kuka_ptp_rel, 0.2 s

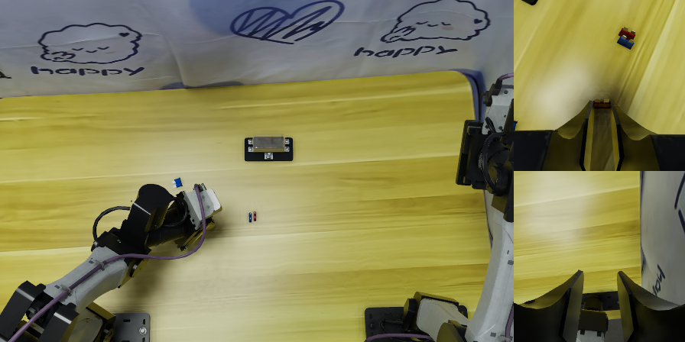R joints -13 76 97 -82 -3 -6, 245 -359 290, 49 -5 -87, -10 -100 0, 35. L joints -32 76 20 17 27 16, 213 94 29, 33 -75 -57, -89 -44 7, 18. Camera -21 2 1338, 25 -1 -97, -2 -100 0

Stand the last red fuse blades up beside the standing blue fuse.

R: GRIP(36.1)
L: PTP_REL {A1 2.68, A2 4.86, A3 0.44, A4 5.72, A5 9.60, A6 2.83}
L: GRIP(0.0)
